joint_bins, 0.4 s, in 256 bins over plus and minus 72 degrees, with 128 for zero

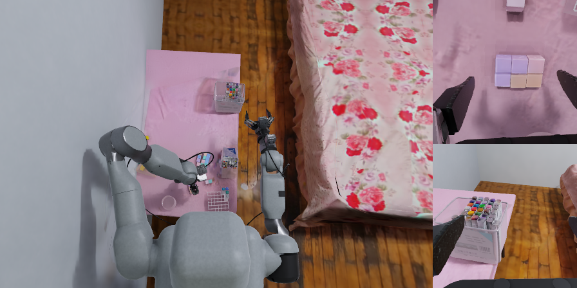R joints -57 80 32 95 8 -23 -10, 665 -219 261, 96 13 -25, 14 -99 0, 100. L joints -36 -77 121 -106 -107 25 -15, 321 100 51, 0 0 -100, -93 -38 0, 80. Camera 56 -6 1448, 34 -1 -94, 1 -100 2

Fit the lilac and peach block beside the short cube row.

128 128 128 128 128 128 128 255 128 125 131 128 137 128 133 206
